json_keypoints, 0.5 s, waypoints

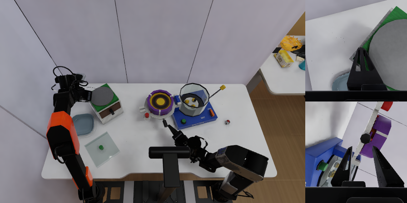R 272 -62 125, 83 51 -24, 1 41 91, 35. L 461 373 169, 66 -16 -73, -24 -97 -1, 0. Camera -81 49 943, 53 -2 -85, -1 -100 2
{"right": {"points": [173.2, -123.7, 153.0, 272.0, -73.5, 99.3, 272.5, -51.0, 149.9]}, "left": {"points": [381.4, 392.0, 256.6, 458.5, 363.6, 168.6, 463.2, 383.0, 168.8]}}

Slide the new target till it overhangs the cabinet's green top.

{"right": {"points": [188.4, -129.8, 199.4, 278.2, -71.5, 138.4, 293.1, -65.1, 192.4]}, "left": {"points": [373.4, 368.0, 254.9, 449.2, 339.5, 165.8, 454.0, 358.9, 165.9]}}
